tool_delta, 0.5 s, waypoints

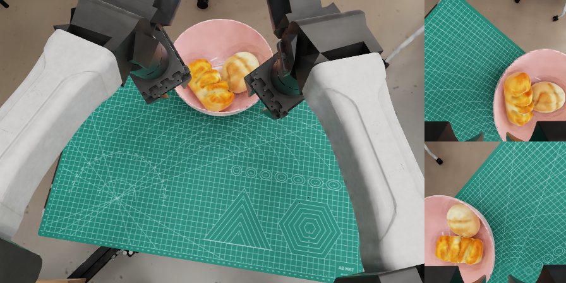R 77 552 259, 1 95 31, 59 24 -77, 30. L -66 557 283, 4 92 39, 86 -23 46, 31. Camera 690, 0 95 32, 100 0 0

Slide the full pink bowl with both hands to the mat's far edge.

done
